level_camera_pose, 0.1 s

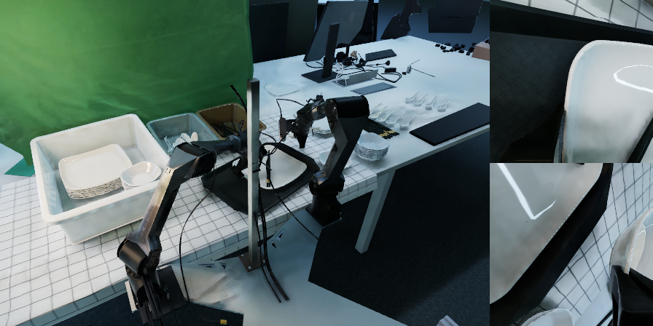R 218 663 1105, 0 78 63, -1 -63 78, 3. L 21 733 996, 3 84 53, 71 -40 58, 100. Camera 772, 0 59 81, 100 0 0
R554666526500578563499437578003 L505683499503584553571460558100

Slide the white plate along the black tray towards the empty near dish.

R554666526500578563499437578000 L509683499505583556572458556100
